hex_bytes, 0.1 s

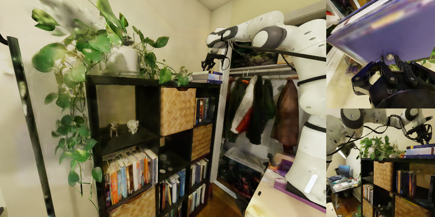R 410 -166 1131, -10 87 48, -98 0 -20, 38. Camera -46, 0 19 98, 100 -2 0

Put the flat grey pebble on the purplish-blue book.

7FF7FC801800800800936
